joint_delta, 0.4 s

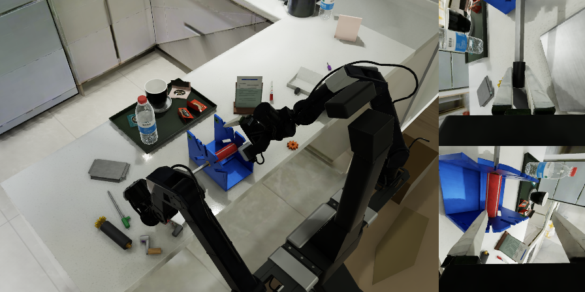R joints 53 118 -71 -8 -27 -69, 369 15 186, 75 29 -59, 57 17 80, 98. L joints 4 127 -47 -33 -43 94, 430 252 72, 52 -65 -55, -73 -1 -68, 18. Camera -235 649 1148, 48 -45 -75, -69 -73 0

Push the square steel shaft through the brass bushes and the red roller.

R469488469564560657501 L500500500500500500485
